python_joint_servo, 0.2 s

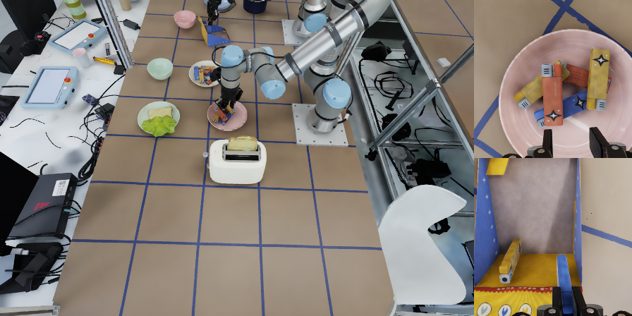R joints 90 -77 112 -140 -85 -200, 583 -215 138, 24 9 -97, -35 94 0, 12. L joints -70 -93 -125 -52 85 72, 461 373 103, 3 -7 -100, -79 -61 2, 38. Camera 456 1138 999, -4 -49 -87, -100 -1 5
right.servo_j([1.576, -1.344, 1.954, -2.437, -1.482, -3.483])
right.gripper.move(0.012)
left.servo_j([-1.230, -1.619, -2.178, -0.906, 1.490, 1.250])
left.gripper.move(0.038)

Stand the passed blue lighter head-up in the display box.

right.servo_j([1.573, -1.308, 1.983, -2.502, -1.481, -3.486])
right.gripper.move(0.000)
left.servo_j([-1.211, -1.678, -2.178, -0.842, 1.426, 1.269])
